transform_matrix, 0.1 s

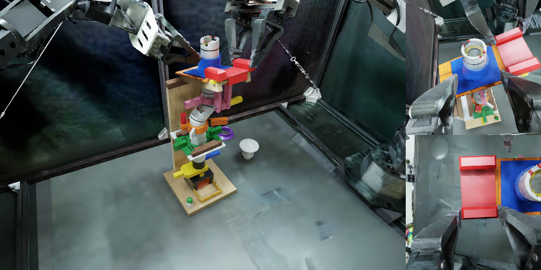R 170 -80 392, -32 45 -83, 95 11 -30, 45. L 230 2 400, -5 -86 -50, -100 6 0, 57. Camera -225 189 633, 67 -32 -67, -42 -91 1
right matrix: 0.041 0.946 -0.323 0.170 0.887 0.115 0.448 -0.080 0.460 -0.305 -0.834 0.392; gripper: 0.045
left matrix: -0.024 -0.998 -0.051 0.230 -0.499 0.057 -0.865 0.002 0.866 0.005 -0.499 0.400; gripper: 0.057

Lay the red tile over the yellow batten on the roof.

right matrix: 0.049 0.947 -0.319 0.172 0.886 0.106 0.452 -0.080 0.461 -0.305 -0.833 0.392; gripper: 0.000
left matrix: -0.025 -0.998 -0.052 0.231 -0.499 0.057 -0.865 0.002 0.866 0.005 -0.500 0.400; gripper: 0.058
